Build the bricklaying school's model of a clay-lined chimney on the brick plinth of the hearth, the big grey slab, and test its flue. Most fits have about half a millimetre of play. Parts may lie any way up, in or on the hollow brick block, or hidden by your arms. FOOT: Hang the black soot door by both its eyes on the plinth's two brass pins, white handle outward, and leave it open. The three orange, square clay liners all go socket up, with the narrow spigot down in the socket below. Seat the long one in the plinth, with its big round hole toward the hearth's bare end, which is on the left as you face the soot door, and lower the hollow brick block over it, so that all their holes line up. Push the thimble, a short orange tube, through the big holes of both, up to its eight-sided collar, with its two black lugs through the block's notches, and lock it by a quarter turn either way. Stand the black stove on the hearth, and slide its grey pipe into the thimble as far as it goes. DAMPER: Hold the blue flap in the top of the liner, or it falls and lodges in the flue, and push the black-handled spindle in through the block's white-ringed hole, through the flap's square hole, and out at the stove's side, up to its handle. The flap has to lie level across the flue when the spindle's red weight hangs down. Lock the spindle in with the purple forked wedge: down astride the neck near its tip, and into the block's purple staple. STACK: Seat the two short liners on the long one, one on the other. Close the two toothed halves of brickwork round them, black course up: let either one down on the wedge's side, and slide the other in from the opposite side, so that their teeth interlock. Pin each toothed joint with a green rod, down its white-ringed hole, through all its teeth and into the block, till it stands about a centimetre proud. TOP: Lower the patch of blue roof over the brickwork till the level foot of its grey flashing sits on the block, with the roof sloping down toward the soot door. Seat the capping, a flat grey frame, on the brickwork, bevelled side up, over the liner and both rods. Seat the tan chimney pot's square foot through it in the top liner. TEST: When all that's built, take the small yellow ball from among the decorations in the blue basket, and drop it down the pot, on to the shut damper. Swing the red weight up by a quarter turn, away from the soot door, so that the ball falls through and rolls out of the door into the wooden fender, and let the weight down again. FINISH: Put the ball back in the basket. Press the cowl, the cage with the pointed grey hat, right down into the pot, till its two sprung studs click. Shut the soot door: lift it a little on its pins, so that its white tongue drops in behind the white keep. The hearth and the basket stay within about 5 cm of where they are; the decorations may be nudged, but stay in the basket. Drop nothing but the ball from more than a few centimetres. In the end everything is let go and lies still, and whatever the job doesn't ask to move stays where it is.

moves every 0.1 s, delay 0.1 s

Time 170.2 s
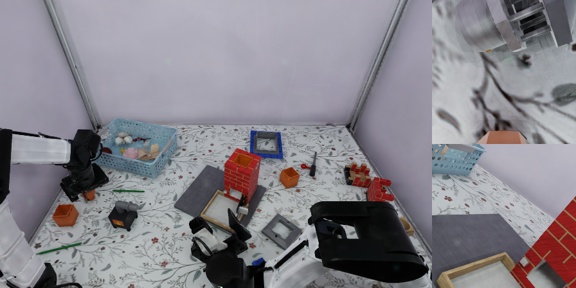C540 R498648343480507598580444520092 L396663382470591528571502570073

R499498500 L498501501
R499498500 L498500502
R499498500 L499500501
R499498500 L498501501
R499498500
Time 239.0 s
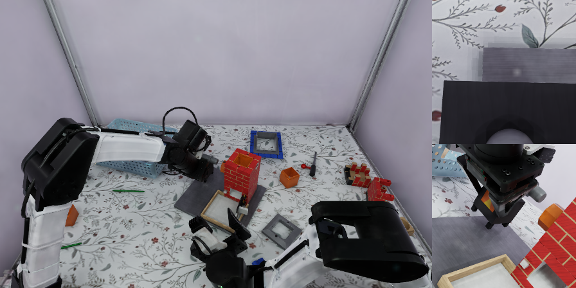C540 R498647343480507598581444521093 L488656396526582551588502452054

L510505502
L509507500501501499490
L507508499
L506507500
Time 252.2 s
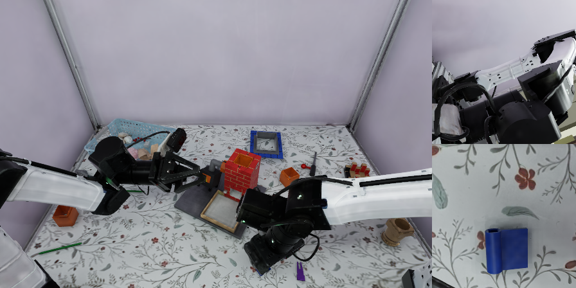C540 R529652321489598516585501552077 L492603343598489486485410459061

R503501499 L492509518494493502500
R502501499 L493509518494492502500
L493509518494492502500
L493508517494492502500
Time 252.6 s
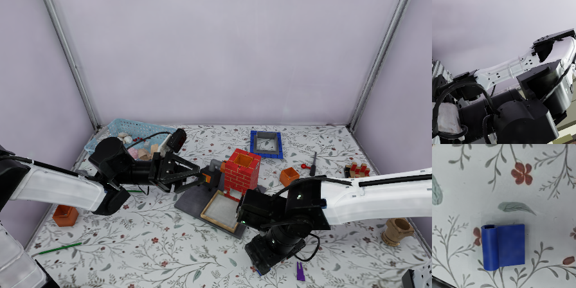C540 R530652320491598515586500552077 L492603344598489485484410460061

L493508517494492502500
L494507516495493502500
L497505512496494502500
L499503508497496501500
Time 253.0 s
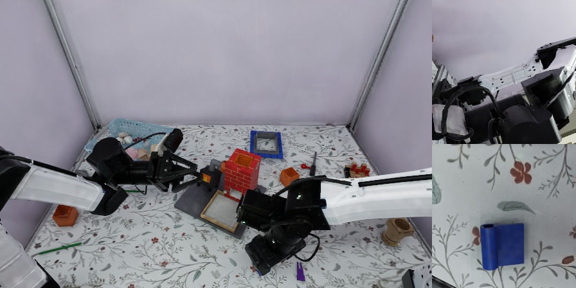C540 R530652320491598515586500552077 L490604346599490490487409462061

L500503504497498501500
hold
hold
hold
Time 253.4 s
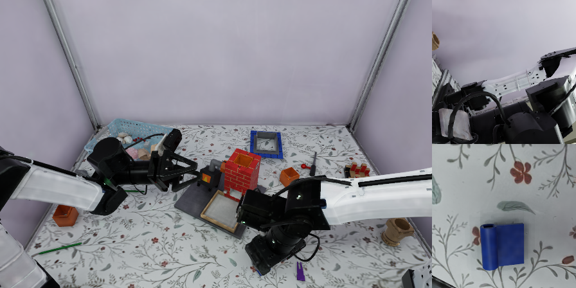C540 R530652320491598515586500552077 L490605348599490493488407464061

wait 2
R494502503502499503500
R489505505503499505500
R487514507503499505500
R485521509503499505500
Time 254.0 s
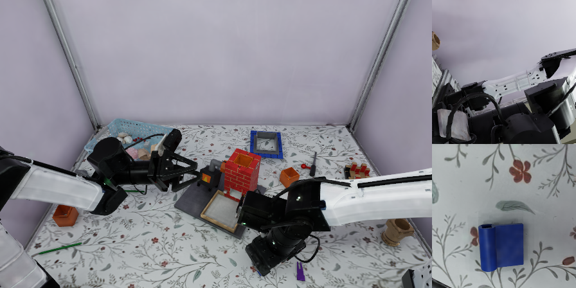C540 R530654320491598515586500552077 L490605348599491493489407464061

R486525510503499504500
R487524510503499504500
R487516510503499505500
R488512510503499505500
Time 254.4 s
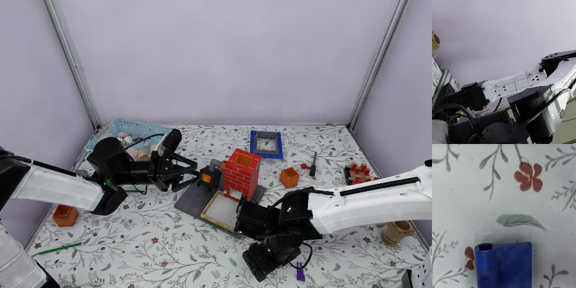C540 R529662321492599515586500551077 L490605348599491493489407464061

R490509509503499504500
R492509508502498503500
R494508507502498502500
R495506507502498502500
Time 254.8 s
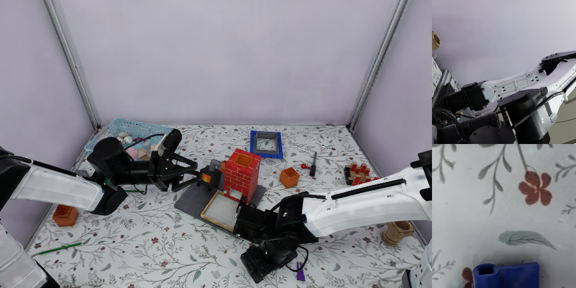C540 R528666322491598515586500551077 L490605348599491493489407464061

R496506506502498502500
R497506505502498501500
R498506505
R497503505
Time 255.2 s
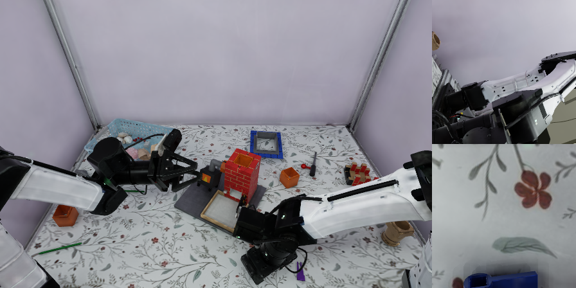C540 R529669322492599514586500551077 L490605348599491493489407464061

R496500505
R495498506502498502500
R495498506502498502500
R495498506502498502500
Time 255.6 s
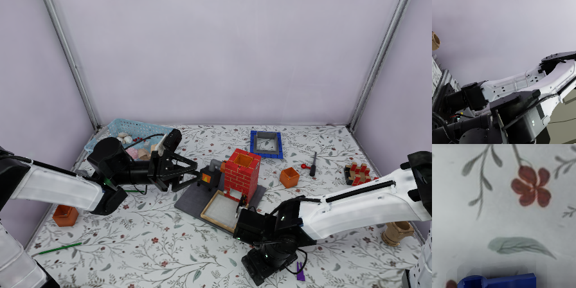C540 R529670322493599514586499551077 L490605348599490493489407464061

R495498505
R496499503
R497499502
R498499502
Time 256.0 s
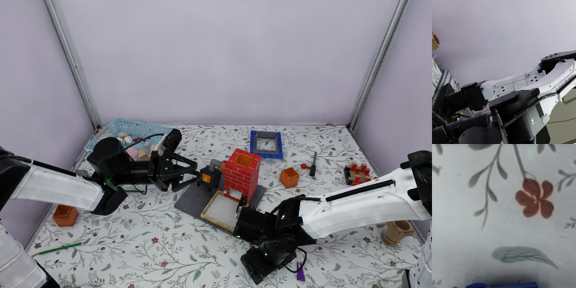C540 R528670323491598515585500552077 L490605348599490493489407464061

hold
hold
R499499501500501500460
R499499500500501500460
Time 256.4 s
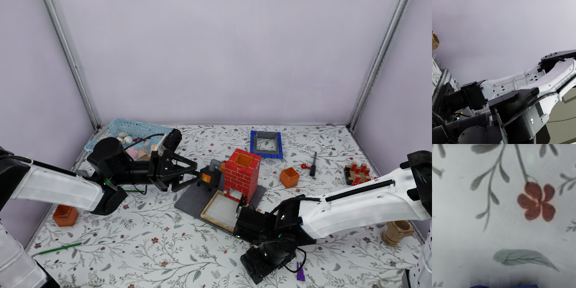C540 R528670323491598515585500553070 L490605348599490493488407464061

R499499500500501500460
R499498500500501500484
R499498500500500500487
R499498500500500500488
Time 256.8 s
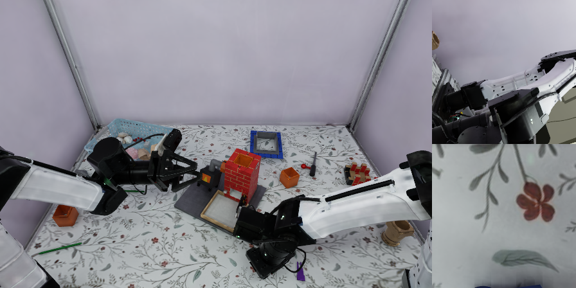C540 R528670323491598516585500553035 L490605348599490493488407464061

R499498500500500500488
hold
R504498498499500498490
R508496497499500496490
R506489498500499497490
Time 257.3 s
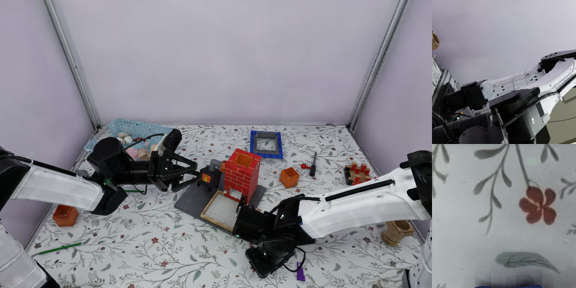C540 R528669323491598516585500553035 L490605348599490493488407464061

R503483500501498499490
R494475503504495505490
R488468506506492509490
R483463508509488514490
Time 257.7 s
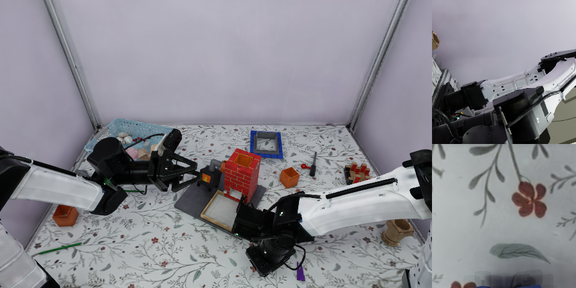C540 R528667323492598516584498554035 L490605348599490493488407464061

R481461510511485517490
R480463511513483519490
R482466511514482519490
R485470510514481518490
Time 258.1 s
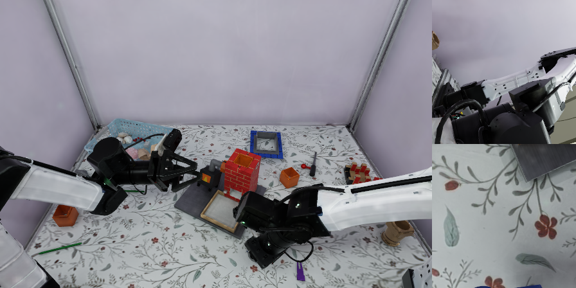C540 R523657325476594523577504564035 L490605348599490493488407464061

R484469509515480519490
R483467509515479521490
R482464507515479522490
R480462506515478523490
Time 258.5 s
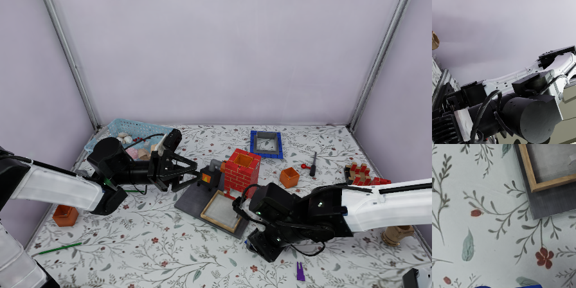C540 R522649328459587529565506575035 L490605348599490493488407464061

R478462505515477523490
R478462503515477523490
R479461503515476524490
R480459501516476524490
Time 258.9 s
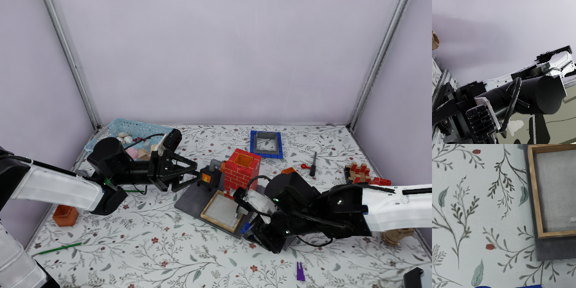C540 R519642331441575530551506586035 L490605348599490493488407464061

R480457501516476525490
R480455499517476525490
R481455498517475526490
R483454498518475526490
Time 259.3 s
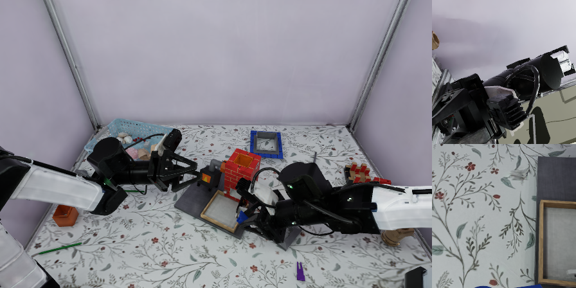C540 R515634334425560527535503594035 L490605348599490493488407464061

R484453497519475526490
R485452496519475526490
R486453494520475525490
R487456494519475524490
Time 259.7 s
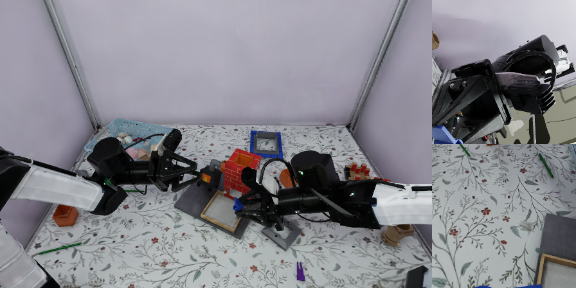C540 R512625337411542520519495598035 L490605348599490493488407464061

R489461493519475523490
R490463493518475523490
R491460493519476523490
R491458493520476523490
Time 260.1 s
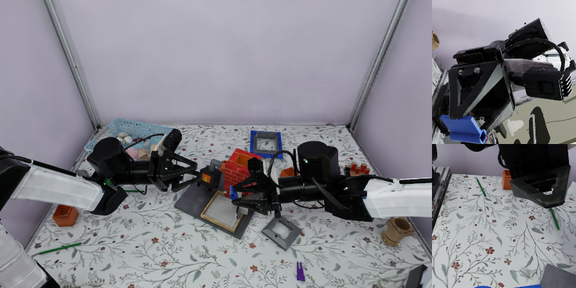C540 R510618340403525508505486599035 L490605348599490493488407464061

R492455495520477523490
R493458496518481520490
R495465496516485517490
R497473495513487513490
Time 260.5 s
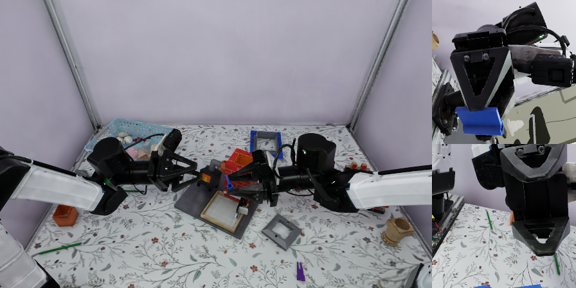C540 R507612342401510496493476597035 L490605348599490493488407464061

R499478494511490510490
R499483497509492508490
R500486498507494507490
R500488498506495506490
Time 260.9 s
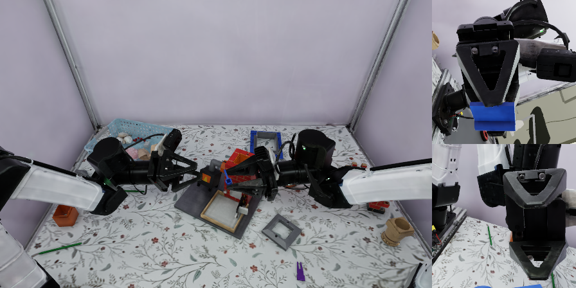C540 R506609343401504490489470595035 L490605348599490493488407464061

R501490497505496505490
R502489495505496504490
R501488494505496504490
R501489494505496504490
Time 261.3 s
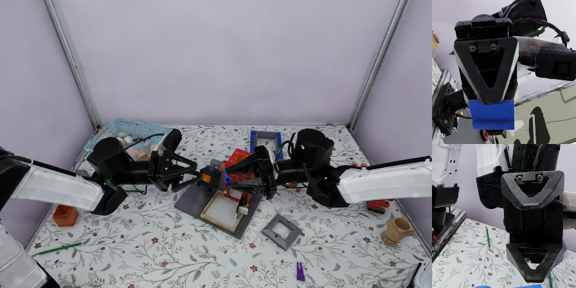C540 R506609344401503490489469594035 L490605348599490493488407464061

R502489495505496504490
R502490495504496504490
R501492497503498503490
R501495498502499502490
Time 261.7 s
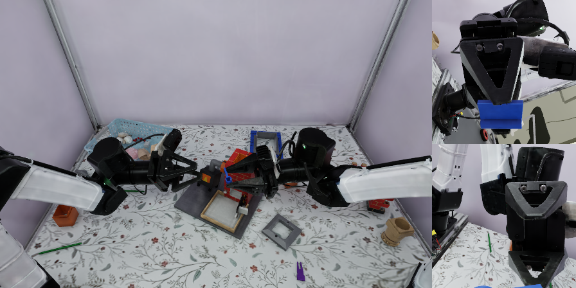C540 R506607343401501487487466593035 L490605348599490493488407464061

R500498499
hold
hold
hold
